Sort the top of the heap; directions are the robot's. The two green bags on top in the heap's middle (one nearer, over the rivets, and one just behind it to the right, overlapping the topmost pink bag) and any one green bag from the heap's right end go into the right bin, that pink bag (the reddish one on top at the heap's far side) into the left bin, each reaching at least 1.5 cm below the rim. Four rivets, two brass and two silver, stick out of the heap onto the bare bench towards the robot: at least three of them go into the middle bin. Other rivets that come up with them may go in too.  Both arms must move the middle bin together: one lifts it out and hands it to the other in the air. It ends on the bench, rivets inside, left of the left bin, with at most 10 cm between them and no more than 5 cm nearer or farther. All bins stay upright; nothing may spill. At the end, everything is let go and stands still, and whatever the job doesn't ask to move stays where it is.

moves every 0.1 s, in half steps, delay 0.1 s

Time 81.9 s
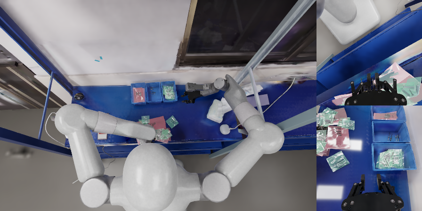C569 R537763360429570500490490599028e604689287 L482788294499600499411499545010e418680301

L497504492
L499508497
L502506505
L504504511
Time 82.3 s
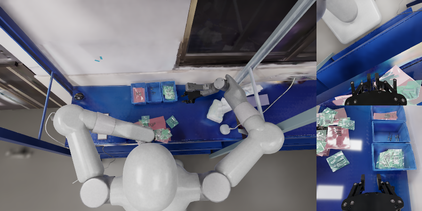C569 R537763360429570500490490599028e604689287 L482789294500600500410500544010e417680301

L506502514
L506502514
L504500509
L503500504
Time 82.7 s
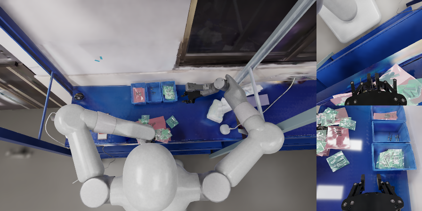C569 R537763360429570500490490599028e604689287 L483789296500600500410500544010e417680301

hold
hold
L504500500
L505500498
L504500497
